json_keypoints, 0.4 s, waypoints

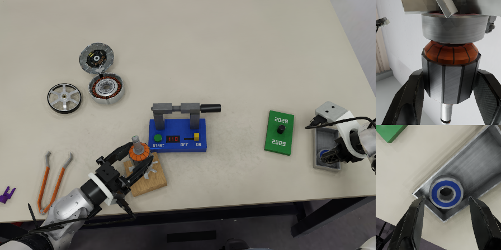R 261 -373 38, 22 8 -97, 37 -93 0, 48. L 329 60 134, 53 -85 -3, 85 53 -4, 44. Camera 60 31 687, 48 -12 -87, -25 -97 0
{"right": {"points": [234.4, -382.9, 154.7, 248.6, -341.3, 38.0, 273.7, -404.4, 38.3]}, "left": {"points": [265.5, 161.3, 137.5, 356.2, 76.7, 132.5, 302.1, 42.7, 134.9]}}

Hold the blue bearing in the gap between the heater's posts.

{"right": {"points": [233.8, -383.9, 154.4, 247.7, -341.1, 38.0, 273.8, -404.5, 38.0]}, "left": {"points": [265.4, 162.1, 132.4, 339.0, 66.8, 131.7, 322.2, 55.9, 131.8]}}
